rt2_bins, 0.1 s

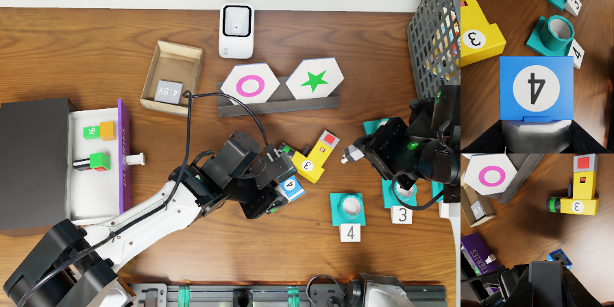R 254 -205 284, 44 34 -83, -50 -68 -54, 18. L 207 -77 122, 1 -75 -67, -87 -34 37, 39. Camera 26 34 900, 33 -2 -94, 0 -100 2

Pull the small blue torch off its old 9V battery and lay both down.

0 125 134 122 130 137 124 255 126 137 124 136 127 133 255
